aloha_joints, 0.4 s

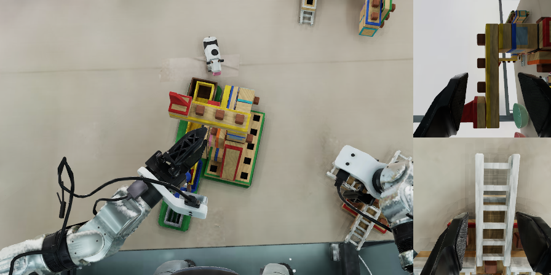R joints -29 -75 27 7 16 36 65, 260 -295 24, 17 23 -96, 82 -58 1, 50. L joints -47 64 -36 -50 20 30 -20, 291 7 246, 69 -72 -4, -5 1 -100, 51. Camera 78 5 928, 31 -1 -95, -2 -100 0
[-0.819, 1.114, -0.636, -0.873, 0.356, 0.529, -0.354, 0.63, -0.510, -1.312, 0.478, 0.124, 0.285, 0.624, 1.143, 0.61]

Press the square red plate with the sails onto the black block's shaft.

[-0.821, 1.113, -0.636, -0.858, 0.368, 0.519, -0.347, 0.63, -0.510, -1.312, 0.478, 0.124, 0.285, 0.624, 1.143, 0.62]
